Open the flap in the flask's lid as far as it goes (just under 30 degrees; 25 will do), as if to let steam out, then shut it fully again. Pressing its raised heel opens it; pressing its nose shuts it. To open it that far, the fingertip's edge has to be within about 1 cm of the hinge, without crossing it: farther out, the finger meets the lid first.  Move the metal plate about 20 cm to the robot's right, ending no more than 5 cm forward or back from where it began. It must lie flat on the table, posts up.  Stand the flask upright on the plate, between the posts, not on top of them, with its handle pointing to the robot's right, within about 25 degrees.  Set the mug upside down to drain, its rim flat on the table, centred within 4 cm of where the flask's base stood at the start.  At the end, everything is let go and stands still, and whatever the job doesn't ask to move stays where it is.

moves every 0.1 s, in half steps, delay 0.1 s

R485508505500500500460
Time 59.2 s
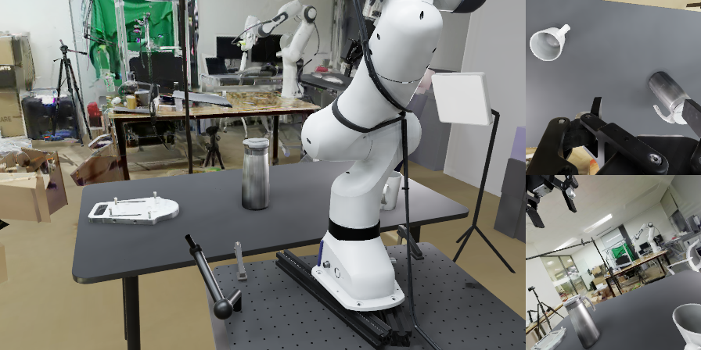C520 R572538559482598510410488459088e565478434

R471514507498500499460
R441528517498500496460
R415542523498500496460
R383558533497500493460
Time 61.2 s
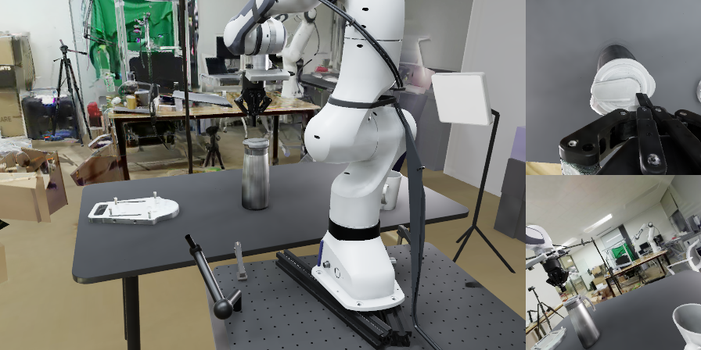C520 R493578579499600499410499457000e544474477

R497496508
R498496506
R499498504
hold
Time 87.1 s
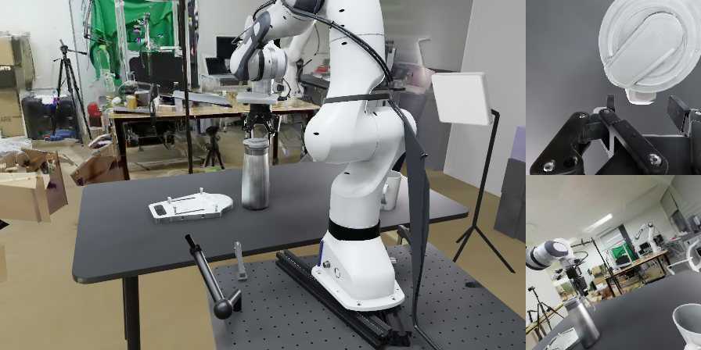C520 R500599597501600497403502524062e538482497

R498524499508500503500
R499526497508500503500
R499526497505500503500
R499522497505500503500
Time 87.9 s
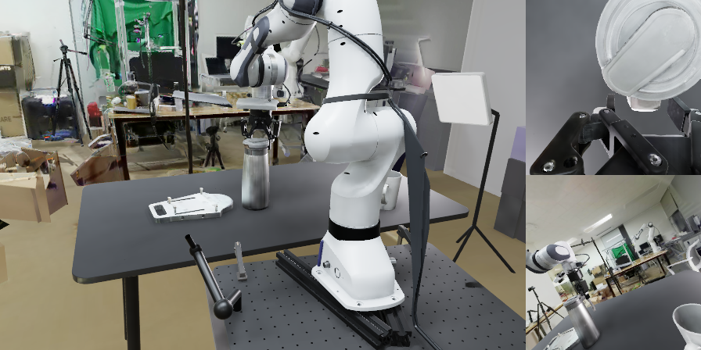C520 R500603597501600497403502524062e537483499

R499506497506500502500
R499506497506500502500
R499506497506500502500
R499506497506500502500
R499504497
R501500496
R501496496
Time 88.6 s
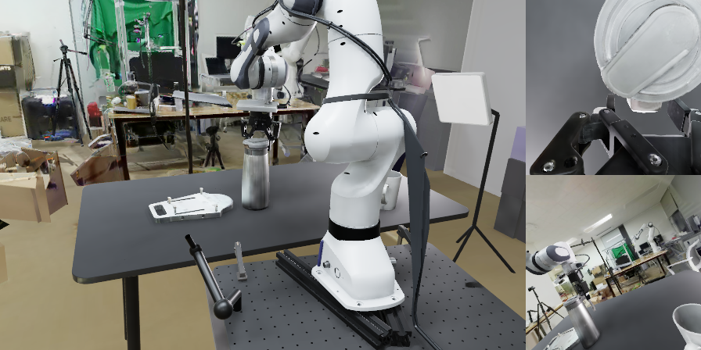C520 R500604597500600499403501524062e537483499

R501494496
R501494496
R501494496
R501492496502500501460
R501492496502500501460
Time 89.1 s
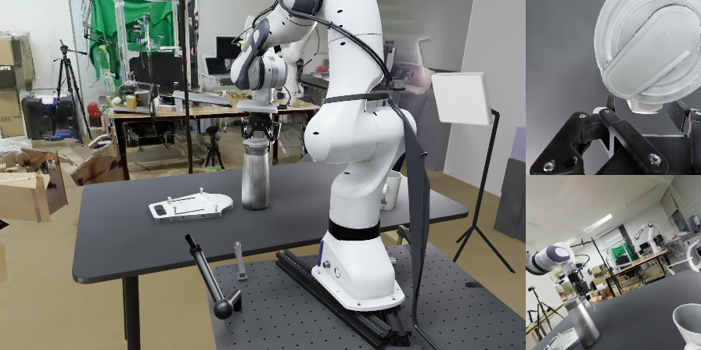C520 R500604597500600499403500524059e537483499

R501492496502500501460
R501492496502500501460
R501494496502500501460
R502494494500500500469
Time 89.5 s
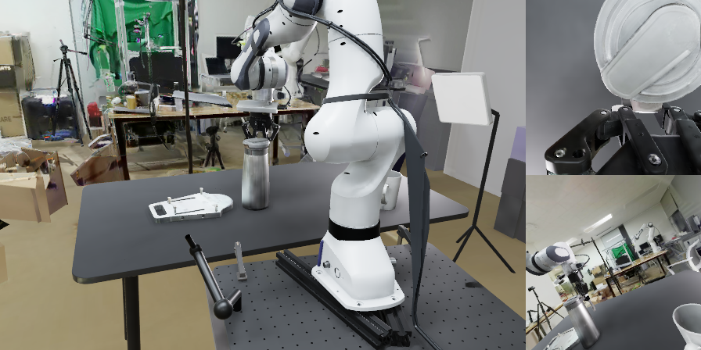C520 R500604597500600500403500524029e537483498

R502494494500500500472
R502494494500500500472
R502494494500500500472
R502494494
R502494494
R501494496
R499494497
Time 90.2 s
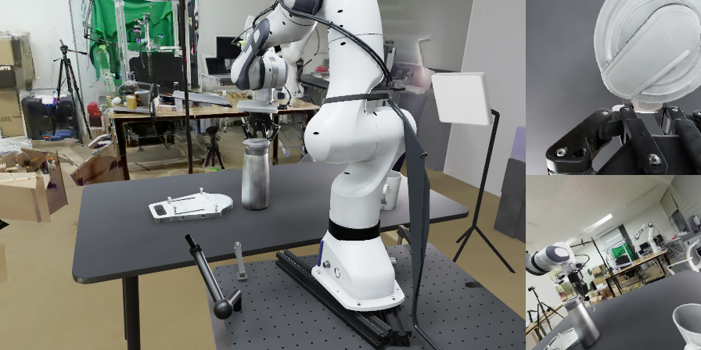C520 R500604597500600500403500524029e537483498

R497480498
R494464498
R491438496
R487412491
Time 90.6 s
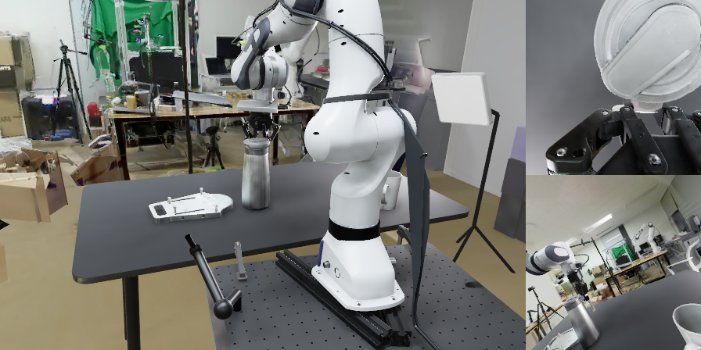C520 R500602597500600501403500524029e538482496

R474398481498512499490
R460394474498524499490
R446412469498538499490
R440436468497546498490
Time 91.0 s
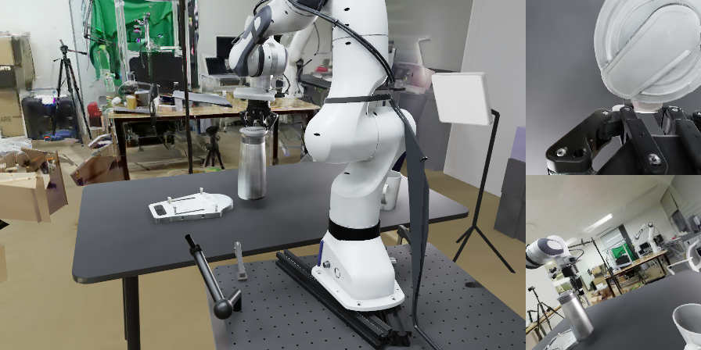C520 R496590593499600501405498532029e539479491

R437462468497550498490
R440478471497552498490
R442486472498554496490
R443488470498556496490
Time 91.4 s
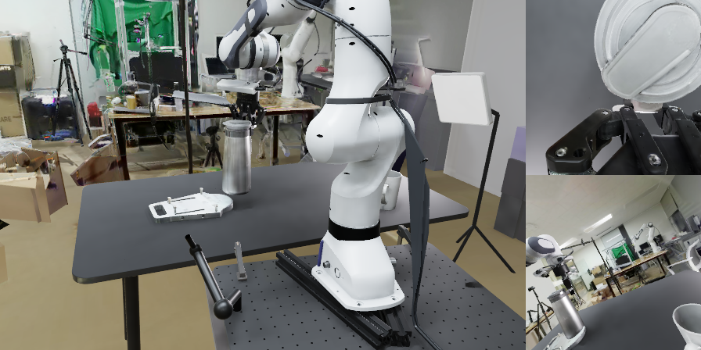C520 R486587588498600501416498554029e539478488

R443488470498556496490
R443488470498556496490
R444488468498554496490
R442488469498554496490
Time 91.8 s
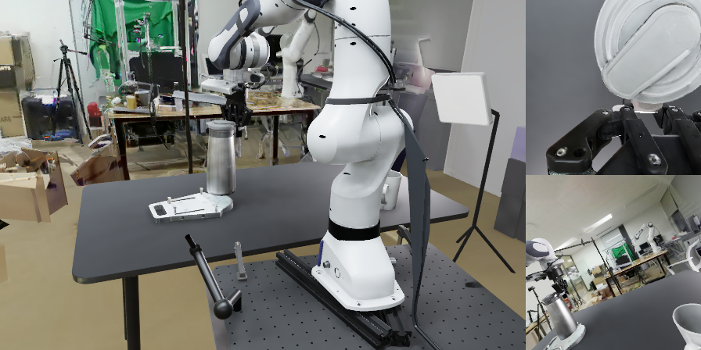C520 R477587583498600501433498574029e537478487

R442488469498556496490
R440488468498556496490
R439488469499556494490
R438488471499554494490
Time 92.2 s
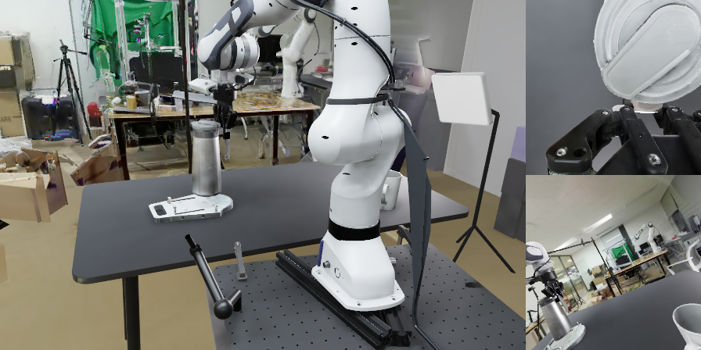C520 R468587576498600500455499589028e535478485

R445490478499546494490
R454490487499540494490
R471488500499526494490
R483488511499516494490
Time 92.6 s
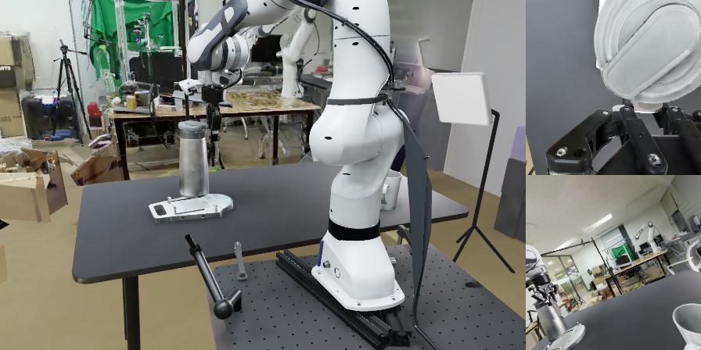C520 R461587571498600500474499597028e534478484

R491488518500510493490
R492488519502506494490
R492488519502504494490
R492488519501504496490
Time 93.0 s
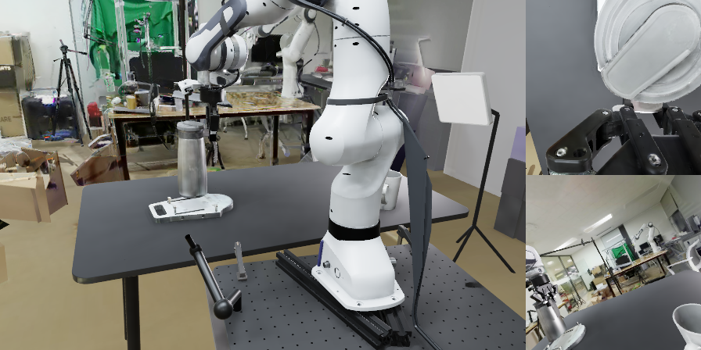C520 R461588571498600500476500597028e534478484

R492488519501504496490
R492488519501504496490
R492488519
R492488519
R492490519
R493492514
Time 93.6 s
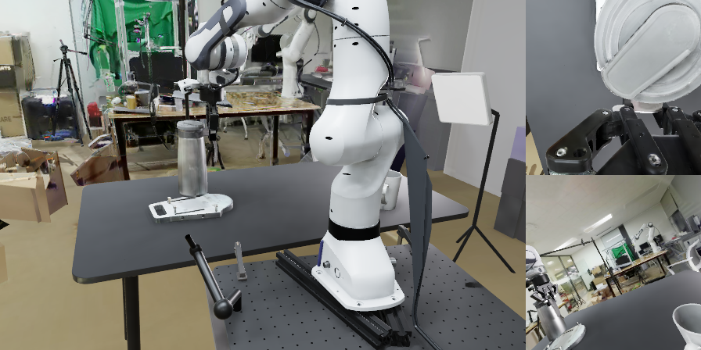C520 R461587572499600500478500597028e533478485

R493496510
R497498505
R498498503
hold
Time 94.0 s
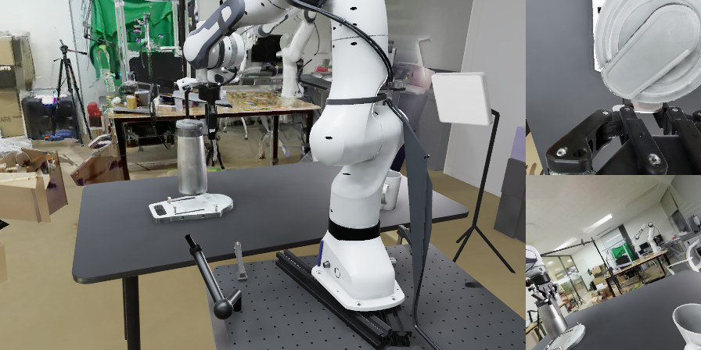C520 R460586573499600500478500598028e532479486

hold
hold
hold
hold
hold
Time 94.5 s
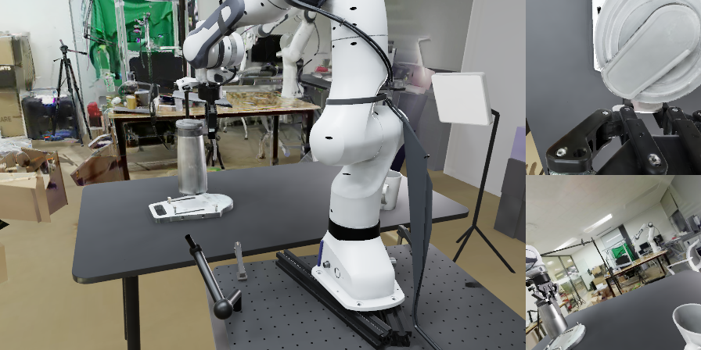C520 R460586573500600500478500598028e532479486

hold
R502518501
R502536501
R500548500
R499554502
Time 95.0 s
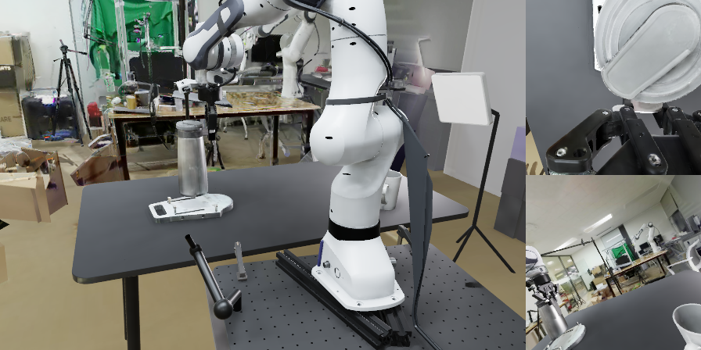C520 R460589573501600499478501598028e531480487

R498550503
R498542503
R499528502
R500522500505498503490
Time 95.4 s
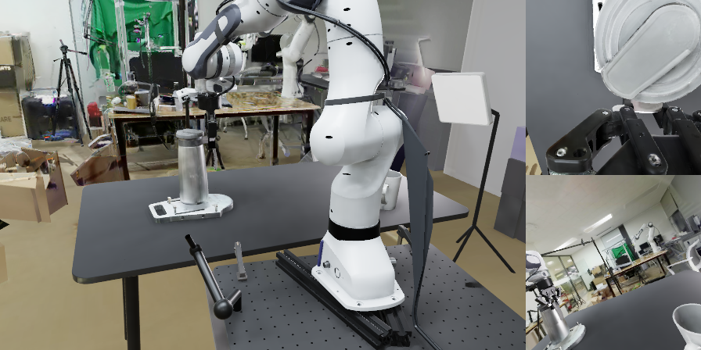C520 R460595573502600498478502598028e529481490

R501518498505498503490
R501520498505500503490
R501524498505500503490
R501526498505500503490
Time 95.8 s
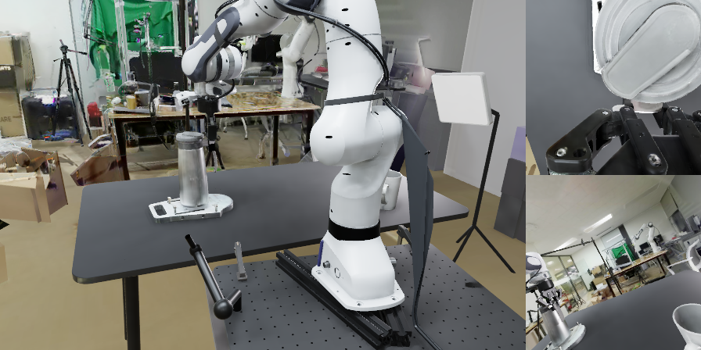C520 R460597573502600498478503597028e528482491

R501522498504500505490
R501516498504500505490
R502510497506500506490
R502508497504500505490
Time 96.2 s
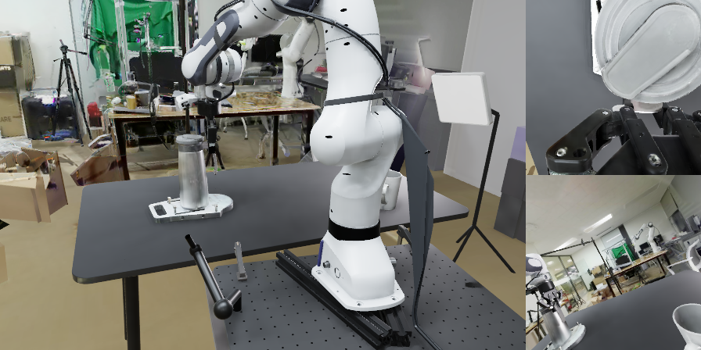C520 R460598573502600498478502597028e528482491

R502508497504500505490
R503508495504500505490
R503508495504500505490
R503508495504500505490
R503508495504500505490
R503508495504500505490
R504508493
